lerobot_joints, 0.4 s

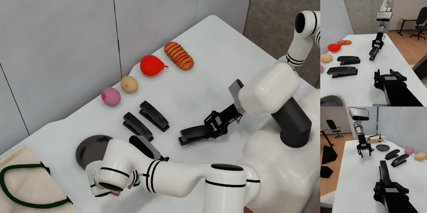R joints 54 85 -28 71 -99 -42 -4, 315 -93 34, 32 70 -64, 91 -41 1, 31. L joints -56 -85 -157 50 -33 55 327, 294 92 57, -4 -77 -64, -100 4 0, 47. Camera -230 621 1426, 43 -39 -82, -68 -74 0
{"right_j1.pos": 53.7, "right_j2.pos": 84.9, "right_j3.pos": -28.4, "right_j4.pos": 71.3, "right_j5.pos": -99.2, "right_j6.pos": -42.0, "right_j7.pos": -3.9, "right_grip.pos": 50, "left_j1.pos": -56.0, "left_j2.pos": -84.7, "left_j3.pos": -157.0, "left_j4.pos": 49.9, "left_j5.pos": -32.7, "left_j6.pos": 55.5, "left_j7.pos": 327.1, "left_grip.pos": 75}

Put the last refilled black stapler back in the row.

{"right_j1.pos": 45.1, "right_j2.pos": 81.7, "right_j3.pos": -18.3, "right_j4.pos": 81.0, "right_j5.pos": -76.8, "right_j6.pos": -38.4, "right_j7.pos": -24.9, "right_grip.pos": 0, "left_j1.pos": -56.0, "left_j2.pos": -84.7, "left_j3.pos": -157.0, "left_j4.pos": 49.9, "left_j5.pos": -32.7, "left_j6.pos": 55.5, "left_j7.pos": 327.1, "left_grip.pos": 75}
